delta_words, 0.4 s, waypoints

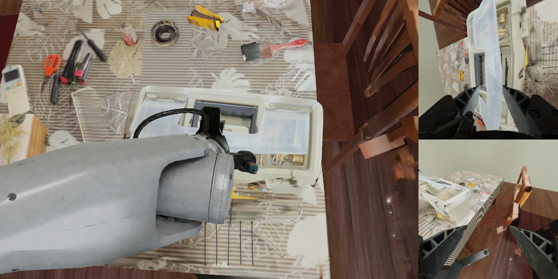R 408 592 86, -29 56 78, 93 -3 37, 78. L -34 600 207, 7 86 51, -13 52 -85, 41. Camera 859, -6 94 33, 100 6 0

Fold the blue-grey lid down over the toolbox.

L left 4 down 50 near 28 tipaway 4 tipright 1 open 1
